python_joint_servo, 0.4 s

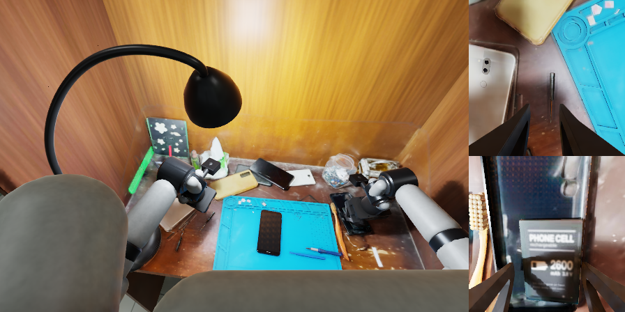R joints 1 36 -4 -95 21 70 -13, 449 -345 23, 18 1 -98, 13 -99 1, 60. L joints 4 32 -19 -124 12 79 -12, 454 148 100, 30 -18 -94, -51 -86 0, 26. Torso joints 707. Base. Camera 64 60 705, 70 0 -72, 0 -100 0
right.servo_j([0.011, 0.635, -0.070, -1.653, 0.362, 1.226, -0.222])
right.gripper.move(0.060)
left.servo_j([0.074, 0.563, -0.325, -2.168, 0.209, 1.375, -0.209])
left.gripper.move(0.026)
torso.move(0.707)
base.move(0.000, 0.000, 0.000)

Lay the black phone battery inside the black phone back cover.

right.servo_j([0.011, 0.627, -0.072, -1.658, 0.359, 1.238, -0.220])
